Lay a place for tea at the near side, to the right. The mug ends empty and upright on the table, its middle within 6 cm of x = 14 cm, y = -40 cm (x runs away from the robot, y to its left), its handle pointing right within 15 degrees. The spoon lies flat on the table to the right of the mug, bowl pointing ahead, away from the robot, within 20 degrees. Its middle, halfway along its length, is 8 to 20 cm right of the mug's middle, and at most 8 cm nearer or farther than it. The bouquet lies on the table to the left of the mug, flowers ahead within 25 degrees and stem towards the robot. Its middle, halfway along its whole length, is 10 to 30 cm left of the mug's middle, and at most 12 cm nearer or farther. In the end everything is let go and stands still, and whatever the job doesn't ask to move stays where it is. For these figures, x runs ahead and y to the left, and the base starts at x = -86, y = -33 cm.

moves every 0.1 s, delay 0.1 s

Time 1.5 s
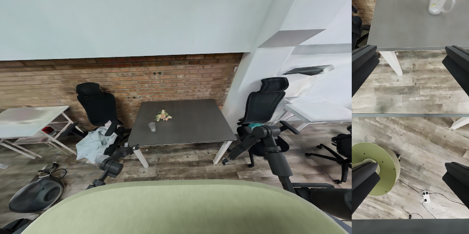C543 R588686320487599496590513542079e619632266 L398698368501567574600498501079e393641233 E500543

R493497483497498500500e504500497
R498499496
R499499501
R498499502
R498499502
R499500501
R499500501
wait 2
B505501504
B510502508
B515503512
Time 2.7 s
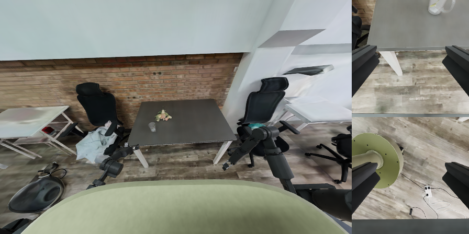C543 R586686315487599492589515543079e620632266 L398698368501567574600498501079e393641234 E500543

B518503514
B519504515
B519504516
B519504516
B519504516
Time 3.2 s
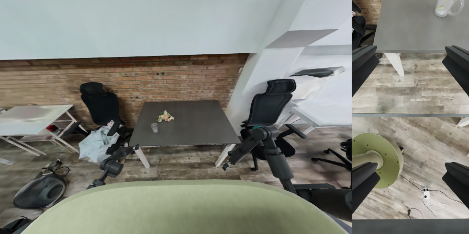C543 R586686315487599492589515544079e620632264 L398698368501567574600498501079e393641233 E500543

B519504516
B519504516
B519504516
B519504516
B519504516
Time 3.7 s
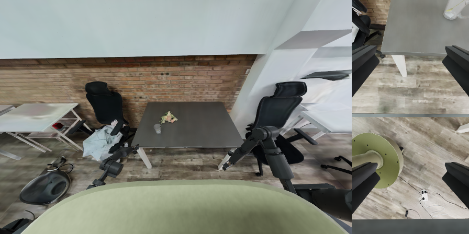C543 R586686315487599492589515543079e620632264 L398698368501567574600498501079e393641233 E500543

B519504515
B519504515
B519504515
B519504516
B519504516
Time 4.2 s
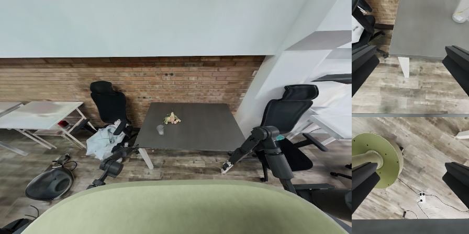C543 R586686315487599492589515543079e620632264 L398698368501567574600498501079e393641233 E500543

B519504516
B519504516
B519503516
B519503516
B519503516
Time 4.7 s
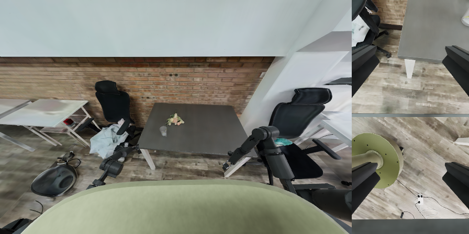C543 R586686315487599492589515543079e620632264 L398698368501567574600498501079e393641233 E500543

B519504516
B519504516
B519504516
B519504515
B519504515
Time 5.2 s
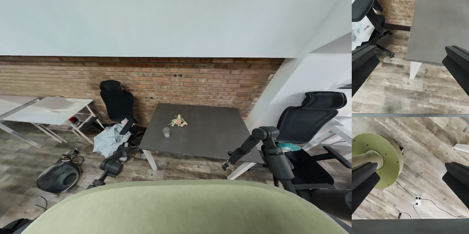C543 R586686315487599492589515543079e620632264 L398698368501567574600498501079e393641233 E500543

B519504516
B519504516
B519504516
B519504516
B519504516
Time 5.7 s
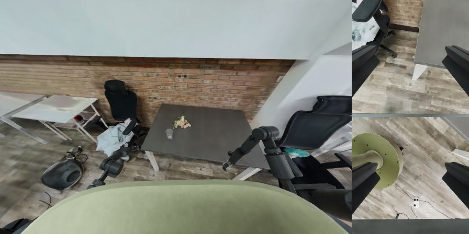C543 R586686315487599492589515543079e620632264 L398698368501567574600498501079e393641233 E500543

B519504516
B519503516
B519503516
B519503515
B519504515
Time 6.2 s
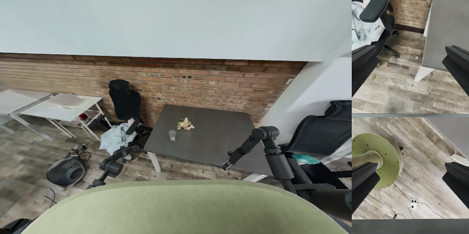C543 R586686315487599492589515543079e620632264 L398698368501567574600498501079e393641233 E500543

B519504515
B519504516
B519504516
B519504516
B519504516
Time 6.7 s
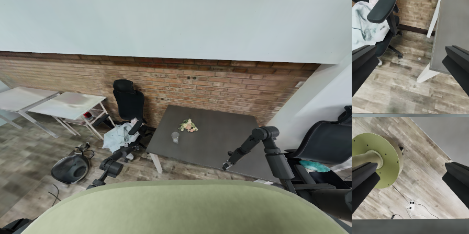C543 R586686315487599492589515544079e620632264 L398698368501567574600498501079e393641233 E500543

B519504516
B519503516
B519503516
B519503516
B519504516
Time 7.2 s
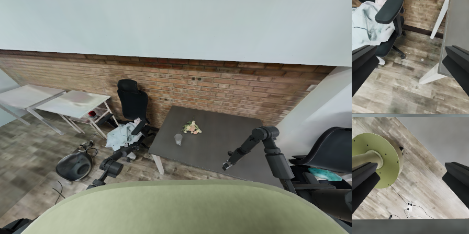C543 R586686315487599492589515544079e620632264 L398698368501567574600498501079e393641233 E500543

B519504516
B519504515
B519504515
B519503516
B519503516
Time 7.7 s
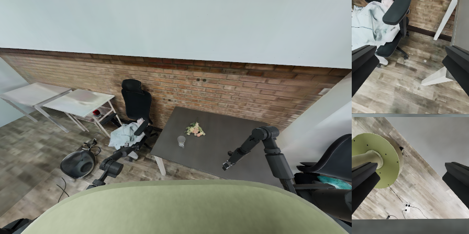C543 R586686315487599492589515544079e620632265 L398698368501567574600498501079e393641233 E500543

B519503516
B519504516
B519504515
B520504515
B520504516
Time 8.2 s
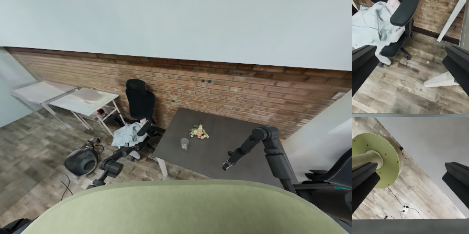C543 R586686315487599492589515544079e620632265 L398698368501567574600498501079e393641233 E500543

B520503516
B519503516
B519503516
B519504516
B519504516
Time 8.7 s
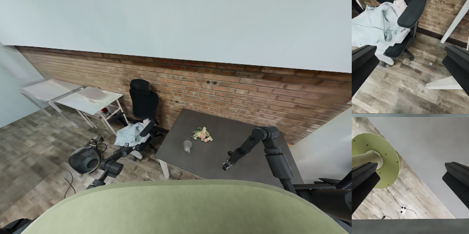C543 R586686315487599492589515544079e620632265 L398698368501567574600498501079e393641233 E500543

B519504516
B519503516
B519503516
B519503515
B519503515
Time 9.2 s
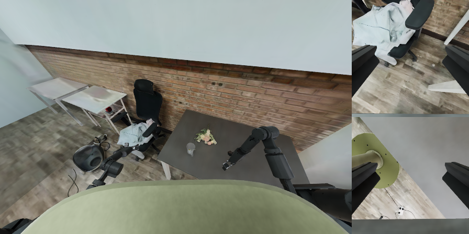C543 R586686315487599492589515544079e620632264 L398698368501567574600498501079e393641233 E500543

B519504515
B519504516
B519504516
B519503516
B519503516
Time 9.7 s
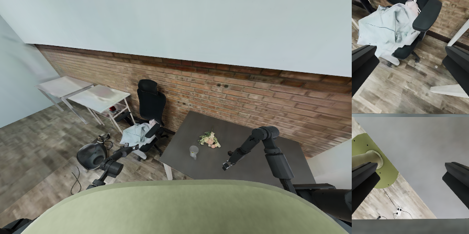C543 R586686315487599492589515544079e620632264 L398698368501567574600498501079e393641233 E500543

B519503516
B519503516
B520504516
B520504516
B520504516
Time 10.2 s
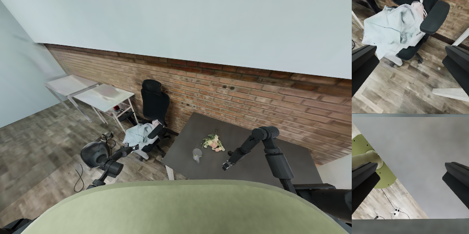C543 R586686315487599492589515544079e620632264 L398698368501567574600498501079e393641233 E500543

B519503516
B519503516
B519503515
B519503515
B519503515
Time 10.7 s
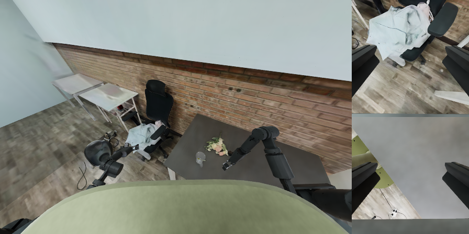C543 R586686315487599492589515544079e620632265 L398698368501567574600498501079e393641233 E500543

B519503516
B519504516
B519504516
B519504516
B519503516
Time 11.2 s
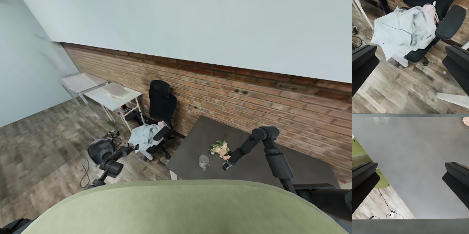C543 R586686315487599492589515544079e620632264 L398698368501567574600498501079e393641233 E500543

B519503516
B519503516
B519503516
B519503516
B519503515
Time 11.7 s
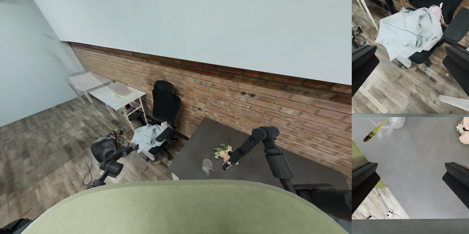C543 R586686315487599492589515544079e620632264 L398698368501567574600498501079e393641233 E500543

B519503515
B519503515
B519503516
B519503516
B519503516
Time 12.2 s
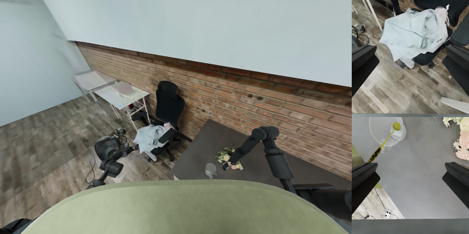C543 R586686315487599492589515544079e620632264 L398698368501567574600498501079e393641233 E500543

B519504516
B520504516
B520504516
B520503515
B514502511
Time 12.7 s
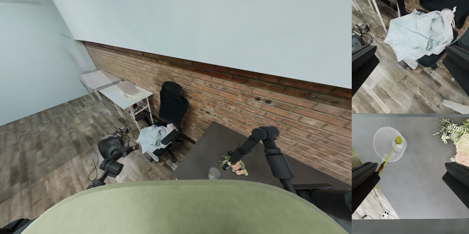C543 R586686315487599492589515544079e620632263 L398698368501567574600498501079e393641233 E500543

B509501507
hold
hold
hold
hold
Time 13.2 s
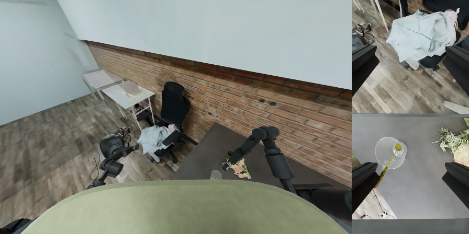C543 R586686315487599492589515544079e619633263 L398698368501567574600498501079e393641233 E500543

hold
R494514498500501500483
R488528496501501500483
R486536494500501500469
R486537495500501500485
R489529496500501501486
R493522497
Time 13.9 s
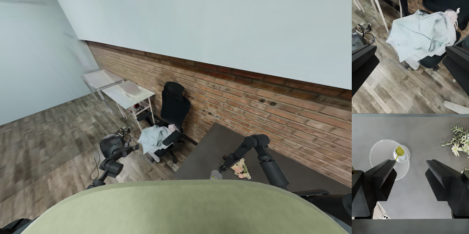C543 R579702313487599493590515542039e616635257 L398698368501567574600498501079e393641233 E500543

R496520498
R496519498
R497519498500500500494e502500496
R497519499500500500494e502500497
R499511499500500499464
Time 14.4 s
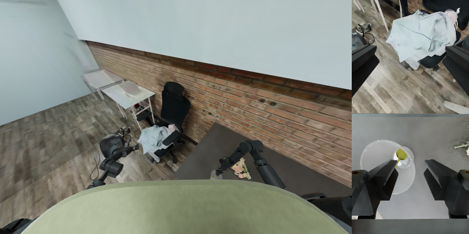C543 R577712313486599493590515542031e615636254 L398698368501567574600498501079e393641233 E500543

R500502500500500500469
R500500500500500500481
hold
hold
hold
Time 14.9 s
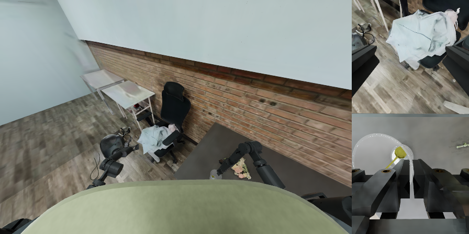C543 R577712312487599493590515542004e615636254 L398698368501567574600498501079e393641233 E500543

R500490500
R500481500
R500478500
R500477500
R500487500
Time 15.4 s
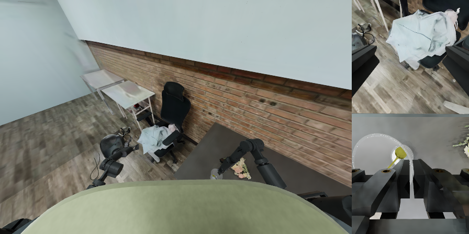C543 R577704312487599493590515542004e616636255 L398698368501567574600498501079e393641233 E500543

R500497500
hold
hold
R512500496500495500497
R525500491500490500497
R539500487500485500497
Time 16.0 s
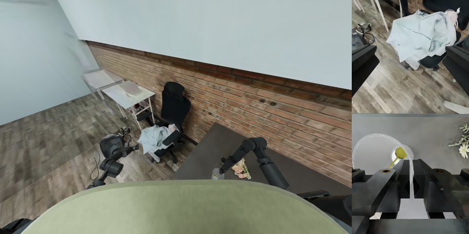C543 R582703311487599493586515548004e622634254 L398698368501567574600498501079e393641234 E500543

R547501484500482500497
R551501483500482500497
R551501482500482500497
R551501483500482499497
R551501483499482499497
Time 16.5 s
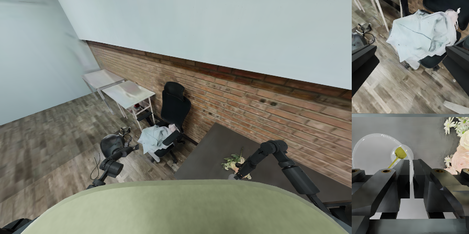C543 R608703302490599489564515575004e642626248 L398698368501567574600498501079e393641233 E500543

R551500483499482499497e540471486
R550500482500482500497e539469485
R551501482500482500497
R551501482500482499497
R548501483500482499497
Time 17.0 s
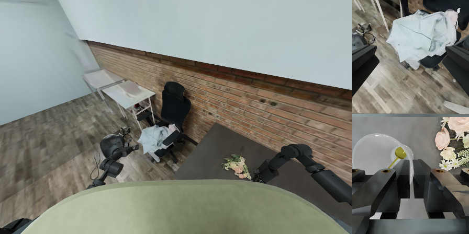C543 R634704294495599486533515593004e659612241 L398698368501567574600498501079e393641234 E500543

R546502484499483499497
R532506489499488500497
R519509492500493500497
R511511496500497500497
R507513497
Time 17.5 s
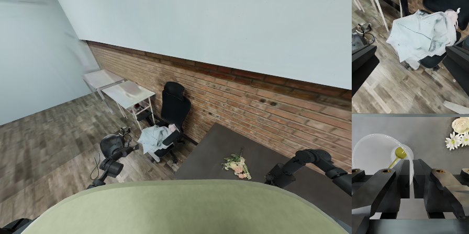C543 R650707289498599484515516598004e666604237 L398698368501567574600498501079e393641233 E500543

R503514499
R501515499
R500508500500500500529
R499502500500500500529
R499500500500500500525
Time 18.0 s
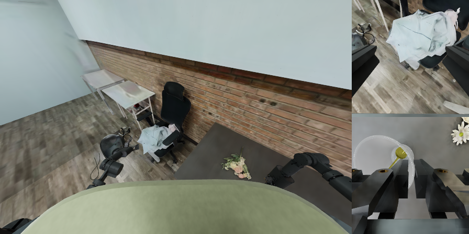C543 R651712289498599484515516598026e664606236 L398698368501567574600498501079e393641233 E500543

R500500500500500500507
hold
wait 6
R500487502
R501473504
R504468500500501498500
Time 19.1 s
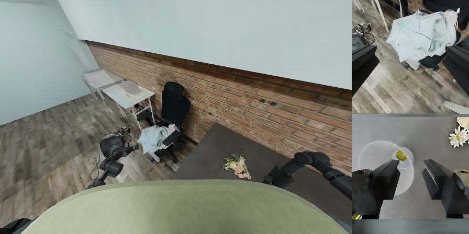C543 R650707290498599485515515598031e666604236 L398698368501567574600498501079e393641233 E500543

R504468495500502497500
R505474490500507492505
R506480486499512487505
R507483482499513484507
R508483480500514483505
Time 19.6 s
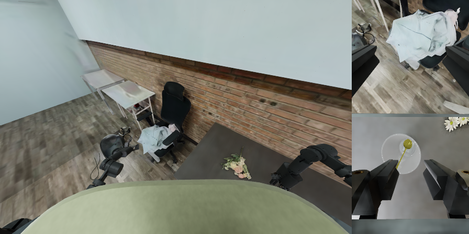C543 R653694285513598484534511593036e670597237 L398698368501567574600498501079e393640234 E500543

R507484480500513485506
R507485482499512486500
R505489486500509489500
R504491490500507491500e518444537
R502492496500503495500e516452532 L500497500e499504500
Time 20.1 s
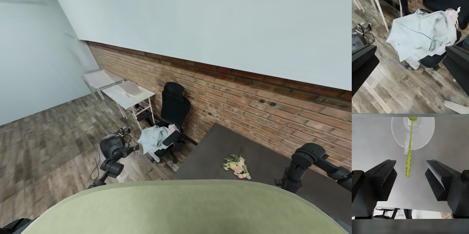C543 R655691276531593479553502585040e671595240 L398701368500568574600499501079e393642233 E500543

R506493498500501497500e511472518 Le499509500
R504499501 L500506500
L500502500
hold
hold
